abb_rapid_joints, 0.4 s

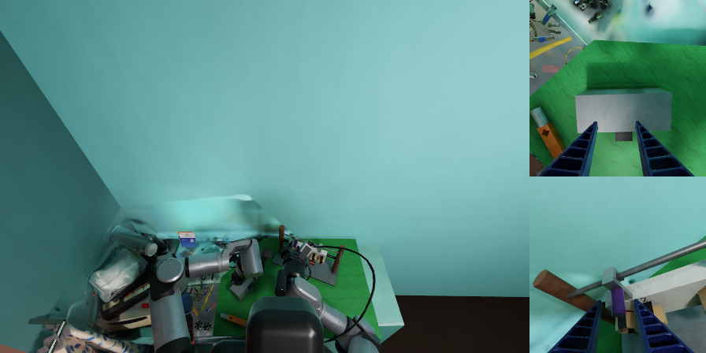R joints -40 -23 40 -120 20 90 1, 514 -102 255, 92 -13 -36, -31 -81 -50, 37. L joints -90 48 -74 -102 77 94 -38, 398 129 183, 19 24 -95, 78 -62 0, 43. Camera -65 0 1267, 71 3 -71, 2 -100 -2
T_ROB_R: MoveAbsJ [-40.2,-23.0,40.3,-120.4,19.8,90.5,0.9], vmax, fine, tool0;
T_ROB_R: g_MoveTo 37.0;
T_ROB_L: MoveAbsJ [-89.8,47.9,-74.1,-102.0,77.0,93.6,-37.9], vmax, fine, tool0;
T_ROB_L: g_MoveTo 43.2;

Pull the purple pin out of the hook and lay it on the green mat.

T_ROB_R: MoveAbsJ [-40.2,-23.0,40.2,-120.4,19.8,90.4,0.8], vmax, fine, tool0;
T_ROB_R: g_MoveTo 0.0;
T_ROB_L: MoveAbsJ [-89.9,47.9,-74.2,-101.9,77.0,93.5,-38.0], vmax, fine, tool0;
T_ROB_L: g_MoveTo 42.0;
